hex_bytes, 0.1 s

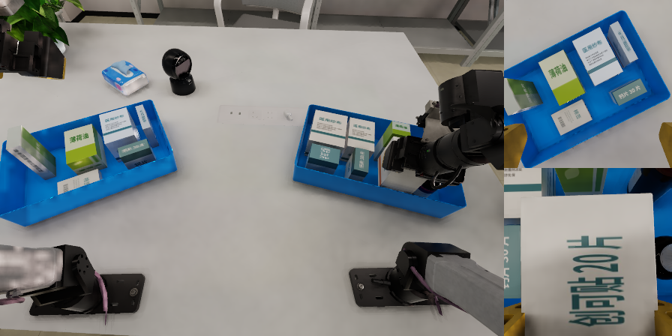R 335 413 298, 13 89 43, 96 0 -29, 64. L -364 234 354, -2 87 49, 100 2 0, 92. Camera 540, 1 82 58, 100 -1 0

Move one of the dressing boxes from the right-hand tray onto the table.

8547F576F7F38077FDC378008118228008008000CF
